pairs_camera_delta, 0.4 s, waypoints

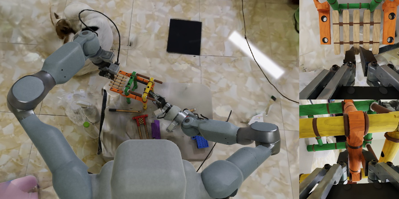R -19 -46 1257, -76 -63 16, 7 -33 -94, 20. L -191 -109 1271, 22 42 88, -36 87 -33, 10. Camera 1285, 0 -35 -94

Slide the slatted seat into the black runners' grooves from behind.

R: position x=+0 y=+0 z=+0 rotation rx=-0.1 ry=+0.1 rz=+0.0 grip=-11 | L: position x=+12 y=+4 z=-1 rotation rx=+0.0 ry=+0.1 rz=+0.1 grip=-10
